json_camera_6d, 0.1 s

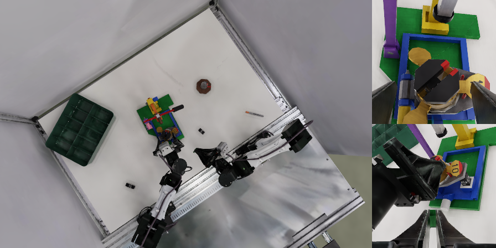R 52 120 1229, -76 -63 16, 60 -59 54, 8. L -95 69 1302, -39 -86 32, 88 -45 -15, 74. Camera 1425, 0 -8 -100
{"right": {"position": [0.052, 0.120, 1.229], "rotation": [0.246, -0.509, -0.825, 0.603, -0.586, 0.541], "gripper": 0.008}, "left": {"position": [-0.095, 0.069, 1.302], "rotation": [-0.273, -0.220, -0.936, 0.878, -0.454, -0.149], "gripper": 0.074}}

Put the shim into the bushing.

{"right": {"position": [0.052, 0.120, 1.229], "rotation": [0.247, -0.509, -0.825, 0.603, -0.586, 0.542], "gripper": 0.000}, "left": {"position": [-0.096, 0.060, 1.305], "rotation": [-0.268, -0.216, -0.939, 0.888, -0.433, -0.154], "gripper": 0.074}}
